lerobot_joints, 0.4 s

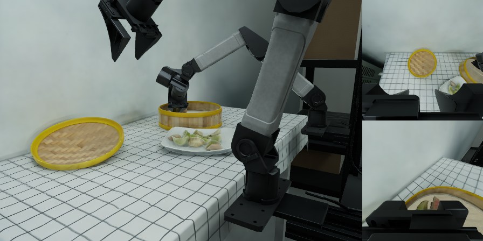R joints 26 139 108 -31 56 63, 537 -180 43, 60 -63 -49, -76 -65 -9, 24. L joints 0 74 84 -51 1 0, 333 303 290, 75 -2 -66, -1 -100 2, 72. Camera -154 813 303, 54 -81 -24, -83 -55 -1
{"right_j1.pos": 25.6, "right_j2.pos": 139.0, "right_j3.pos": 108.3, "right_j4.pos": -31.1, "right_j5.pos": 55.9, "right_j6.pos": 62.8, "right_grip.pos": 32, "left_j1.pos": -0.1, "left_j2.pos": 74.3, "left_j3.pos": 84.1, "left_j4.pos": -51.3, "left_j5.pos": 1.1, "left_j6.pos": -0.2, "left_grip.pos": 98}

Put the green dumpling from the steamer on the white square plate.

{"right_j1.pos": 31.9, "right_j2.pos": 128.7, "right_j3.pos": 107.5, "right_j4.pos": -41.6, "right_j5.pos": 59.2, "right_j6.pos": 70.4, "right_grip.pos": 12, "left_j1.pos": -0.1, "left_j2.pos": 74.3, "left_j3.pos": 84.1, "left_j4.pos": -51.3, "left_j5.pos": 1.1, "left_j6.pos": -0.2, "left_grip.pos": 99}
